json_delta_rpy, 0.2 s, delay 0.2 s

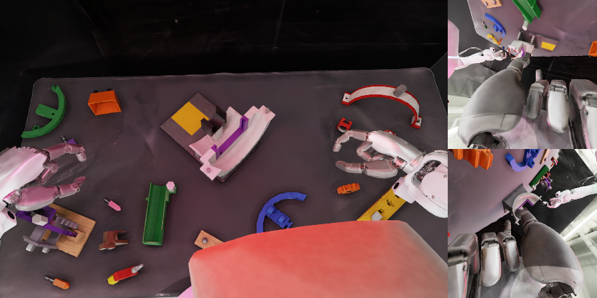R 422 -200 110, 1 80 -60, -100 5 6, 25, tips -46 -78 198, -44 -110 198, -25 -78 96, -5 -81 91, 14 -87 81. L 371 348 216, 24 -59 -77, 97 10 22, 29, tips -46 76 196, -46 114 196, -26 76 99, -5 79 94, 13 84 84. Camera 175 75 803, 37 -1 -93, -3 -100 0

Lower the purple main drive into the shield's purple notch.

{"right": {"position": {"x": -20.7, "y": -16.8, "z": -15.4}, "rotation": {"roll": -6.6, "pitch": -1.6, "yaw": 4.2}}, "left": {"position": {"x": -24.5, "y": 32.5, "z": -7.8}, "rotation": {"roll": 13.7, "pitch": 2.3, "yaw": -5.8}}}
